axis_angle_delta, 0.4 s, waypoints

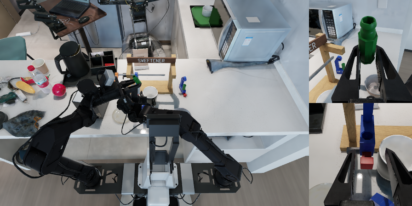R 378 110 161, 94 1 -34, 1 -100 0, 36. L 272 92 372, 38 -92 11, -92 -38 -2, 18. Camera -172 32 904, 55 -2 -84, -1 -100 1

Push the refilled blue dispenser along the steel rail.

right position: 3.1 0.4 -1.5; rotation: -0.01 -0.33 0.95 0.3; gripper: 3.6
left position: 0.0 0.0 0.0; gripper: 0.0
